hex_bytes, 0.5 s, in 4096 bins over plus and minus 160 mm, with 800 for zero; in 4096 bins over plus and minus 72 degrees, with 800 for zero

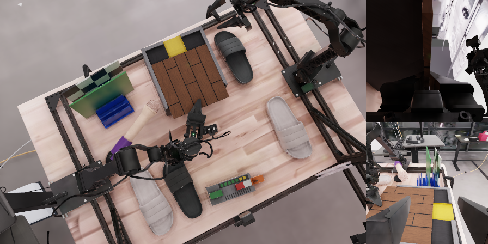R 116 1072 535, -84 30 -46, -48 2 88, 59. L 69 1258 302, 18 0 98, 0 -100 0, 5. Camera 1386, 1 98 18, 100 -1 0

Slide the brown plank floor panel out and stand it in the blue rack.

8018097E8808811803409800800800800800800FFF
